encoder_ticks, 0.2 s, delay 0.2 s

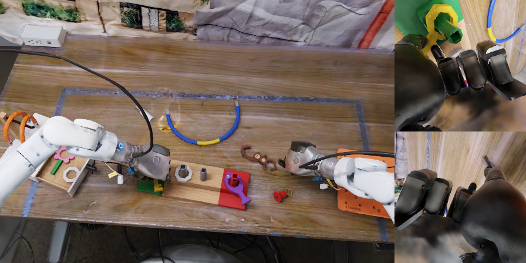R joints -50 -62 -13 -101 -94 45 -10, 533 -296 54, 46 -20 -87, -40 -92 0, 27, tips -1 -143 243, -1 -180 244, 9 -146 145, 33 -145 138, 48 -147 128. L joints 16 58 51 -99 64 -59 -9, 444 125 62, 22 10 -97, 21 -98 -5, 10, tips -33 159 228, -33 177 228, -13 155 133, 7 158 128, 24 168 121. Camera -8 -32 1105, 51 4 -86, 8 -100 0
1481,1338,1904,900,974,2565,1939,27,-1,-143,243,-1,-180,244,9,-146,145,33,-145,138,48,-147,128,2235,2705,2633,925,2782,1373,1946,10,-33,159,228,-33,177,228,-13,155,133,7,158,128,24,168,121

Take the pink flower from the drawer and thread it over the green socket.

1481,1338,1904,900,974,2565,1939,29,0,-143,243,-1,-180,243,9,-146,145,33,-145,138,48,-147,128,2233,2706,2636,925,2786,1375,1952,31,-36,151,231,-36,186,231,-13,155,133,7,158,128,24,168,121
